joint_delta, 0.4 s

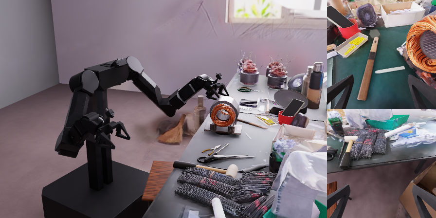R joints -25 41 -23 -93 -46 17 66, 609 -498 156, 93 3 -38, 4 -100 0, 99. L joints 40 -23 5 92 27 -9 -72, 704 331 139, 88 -10 -47, -12 -99 -1, 88. Torso joints 160. Base. Camera 1484 -1525 789, -51 79 -34, 84 54 0

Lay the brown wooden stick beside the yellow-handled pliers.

L590466410302518438487472 B500500500
